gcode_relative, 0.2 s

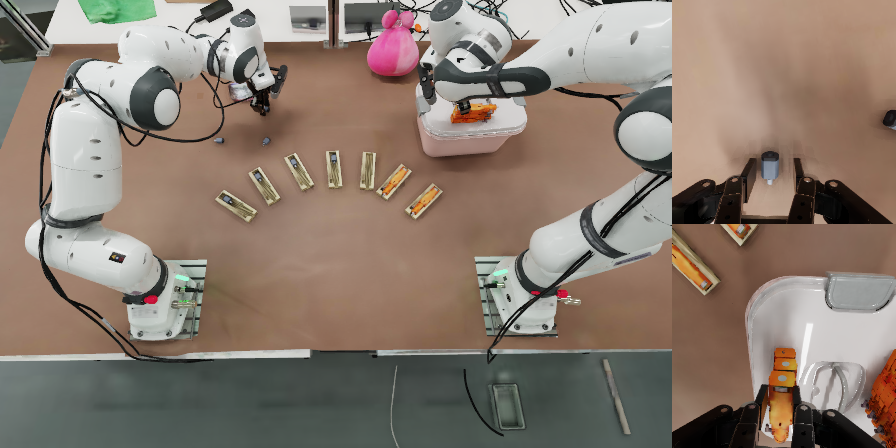R 474 -372 222, 3 -42 -91, 100 8 -1, 24. L 650 267 19, -1 1 -100, -96 27 1, 38. Camera -233 21 1052, 38 -1 -93, -2 -100 0

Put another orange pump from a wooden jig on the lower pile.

T1 G91 G1 X-0.4 Y0.0 Z0.4 A-0.1 B0.1 C-0.1 S5.5
T2 G91 G1 X0.0 Y0.0 Z0.0 A0.0 B-0.1 C0.2 S0.0
